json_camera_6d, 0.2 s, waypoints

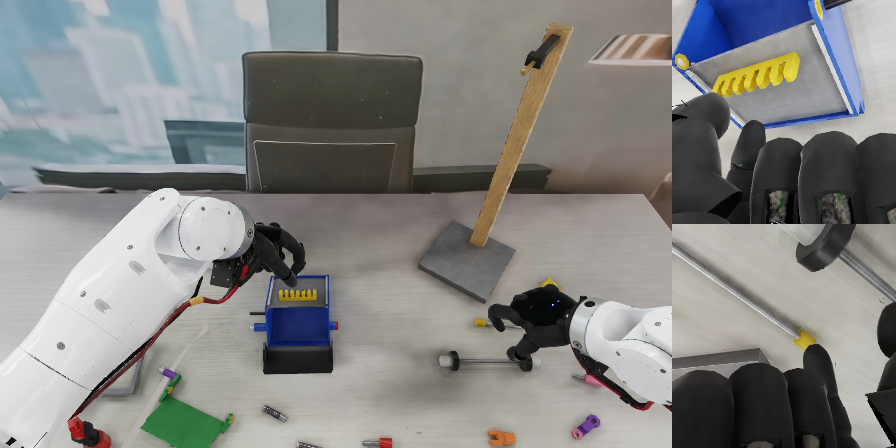R 295 196 697, -35 75 56, 6 61 -79, 36, tips -23 -124 195, -13 -169 196, -19 -117 104, -8 -115 99, 5 -116 88. L -70 92 709, 61 74 28, -9 -28 95, 15, tips -13 144 196, -10 161 189, -13 122 113, 1 121 103, 13 122 90. Camera 695, 0 -69 -73
{"right": {"position": [0.295, 0.196, 0.697], "rotation": [0.935, 0.240, 0.261, 0.062, 0.613, -0.787], "gripper": 0.036, "thumb": [-0.023, -0.124, 0.195], "index": [-0.013, -0.169, 0.196], "middle": [-0.019, -0.117, 0.104], "ring": [-0.008, -0.115, 0.099], "little": [0.005, -0.116, 0.088]}, "left": {"position": [-0.070, 0.092, 0.709], "rotation": [-0.788, 0.606, 0.106, -0.090, -0.284, 0.955], "gripper": 0.015, "thumb": [-0.013, 0.144, 0.196], "index": [-0.010, 0.161, 0.189], "middle": [-0.013, 0.122, 0.113], "ring": [0.001, 0.121, 0.103], "little": [0.013, 0.122, 0.090]}}

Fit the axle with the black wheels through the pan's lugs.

{"right": {"position": [0.312, 0.204, 0.693], "rotation": [0.937, 0.240, 0.254, 0.057, 0.611, -0.789], "gripper": 0.031, "thumb": [-0.022, -0.126, 0.195], "index": [-0.012, -0.167, 0.195], "middle": [-0.019, -0.117, 0.104], "ring": [-0.009, -0.115, 0.098], "little": [0.005, -0.116, 0.088]}, "left": {"position": [-0.070, 0.092, 0.709], "rotation": [-0.787, 0.606, 0.111, -0.089, -0.290, 0.953], "gripper": 0.018, "thumb": [-0.013, 0.145, 0.196], "index": [-0.009, 0.161, 0.189], "middle": [-0.013, 0.122, 0.113], "ring": [0.001, 0.121, 0.103], "little": [0.013, 0.122, 0.090]}}
